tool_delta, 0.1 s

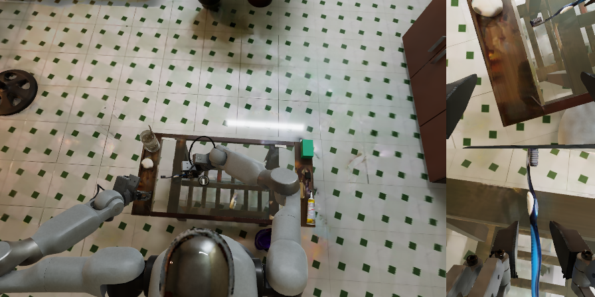R -191 1439 408, -64 76 -6, -10 0 100, 32. L -357 1300 300, 13 91 40, 95 1 -33, 98. Camera 1473, 1 93 36, 100 -1 0

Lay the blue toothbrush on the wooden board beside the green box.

R490501512500500500499 L500500500500500500501
